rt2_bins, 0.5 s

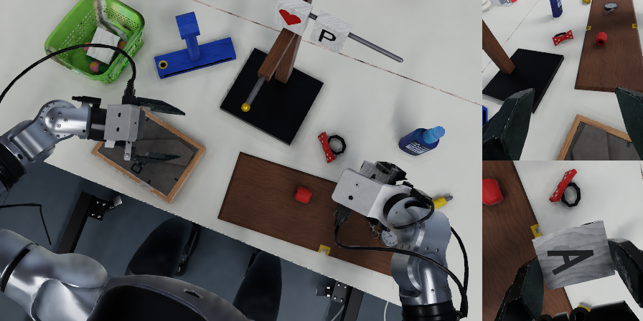R 307 -191 113, 41 29 -86, 91 -2 42, 56. L 259 125 138, 31 -87 -37, -95 -27 -16, 63. Camera 133 -37 833, 18 7 -98, 37 -93 0

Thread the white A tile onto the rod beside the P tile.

0 152 128 169 125 60 125 115 128 128 128 128 128 128 55
